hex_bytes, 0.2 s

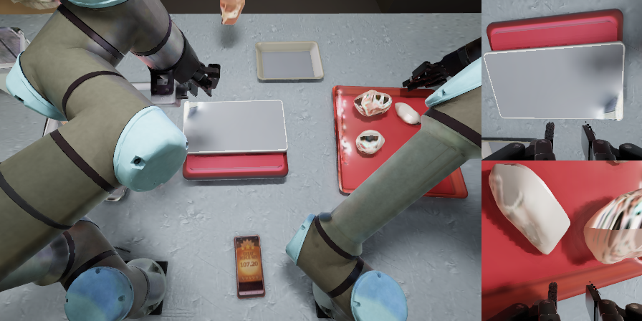R 610 683 583, -50 86 11, -86 -51 4, 31. L -94 426 355, 18 94 29, -98 16 9, 30. Camera 767, -1 92 39, 100 1 0

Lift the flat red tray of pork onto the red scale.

9745F667185084A814A767B962793485C8637E1A88
